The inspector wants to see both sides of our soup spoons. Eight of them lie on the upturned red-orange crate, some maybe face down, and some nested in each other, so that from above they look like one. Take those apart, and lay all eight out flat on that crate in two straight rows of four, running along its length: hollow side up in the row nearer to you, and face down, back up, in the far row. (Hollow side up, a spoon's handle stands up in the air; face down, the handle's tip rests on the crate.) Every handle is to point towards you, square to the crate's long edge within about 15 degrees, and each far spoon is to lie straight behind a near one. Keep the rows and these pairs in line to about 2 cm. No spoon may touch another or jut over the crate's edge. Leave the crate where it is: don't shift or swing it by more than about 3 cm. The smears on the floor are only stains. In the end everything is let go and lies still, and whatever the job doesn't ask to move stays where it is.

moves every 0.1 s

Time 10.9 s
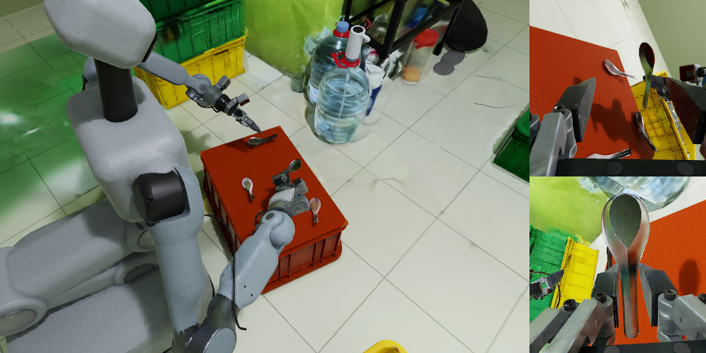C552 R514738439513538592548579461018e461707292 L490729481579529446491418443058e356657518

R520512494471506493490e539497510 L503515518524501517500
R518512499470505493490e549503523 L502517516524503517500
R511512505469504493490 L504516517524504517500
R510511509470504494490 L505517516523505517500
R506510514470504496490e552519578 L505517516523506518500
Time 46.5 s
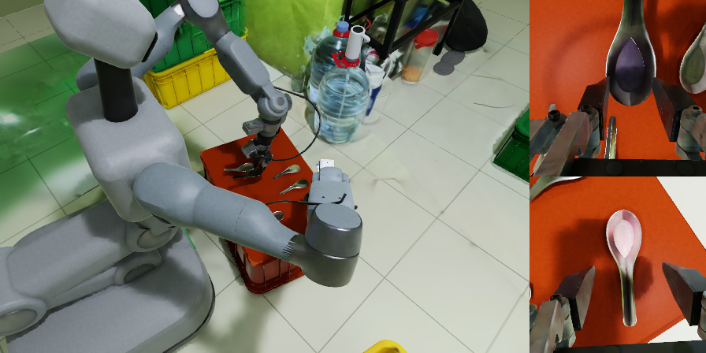C552 R540753414504593538600499492057e523632313 L487754451482598490449500586035e444619496

L501523491499512501500
L501528494500506501500e505538508
L499526499e498540514
L499522497
L501513499
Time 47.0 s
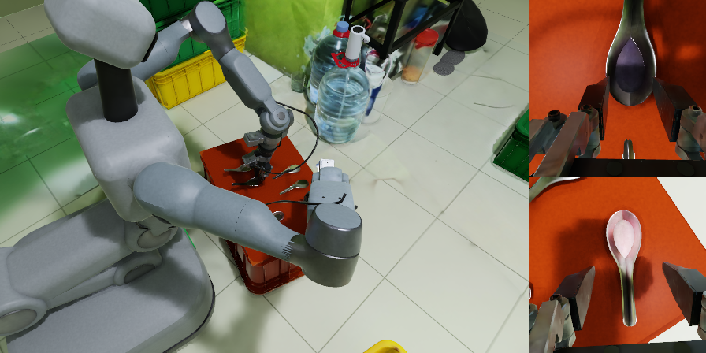C552 R540753414504593538600499492057e523632313 L487765449480598491457499590035e447633498

L501507500e495515507
L500504501500500500525e493515509
L500503499499499500525
L500502500500499500519
L500501501500499500505
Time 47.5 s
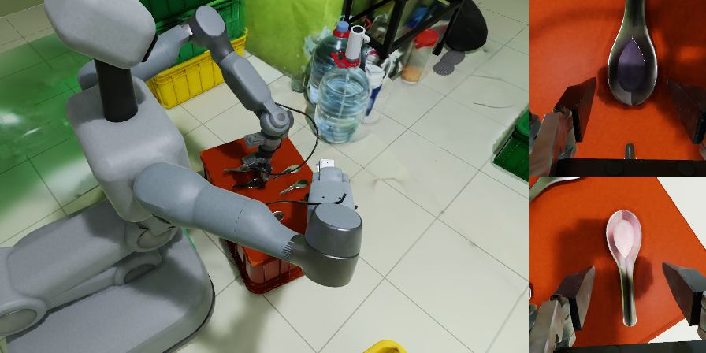C552 R540753414504593538600499492057e523632313 L487766449481598491457500590058e446637500

hold
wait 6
R500503503 L500495500
R500506506 L500490500
R501514511 L501480501
R502520515e512499530 L501472501500499498500e485494513
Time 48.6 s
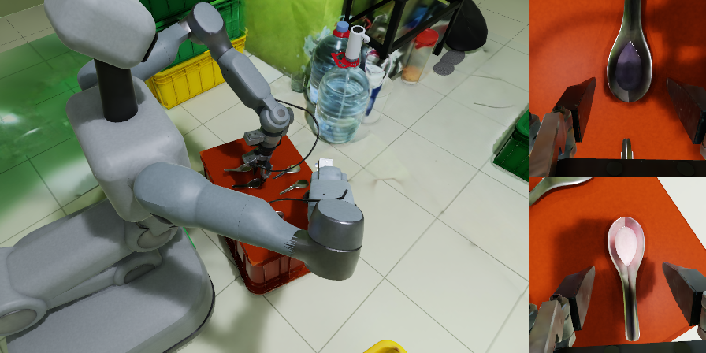C552 R540757418504592538600500492057e525633317 L487761449480598491456500590058e443635502

R502525517e513501535 L501469501498493496487e475495521
R504527515 L500471499496488494487
R504523510 L498478501495483493490
R502518507 L498483501493478491500
R503510503 L496488502491475491500e448510530
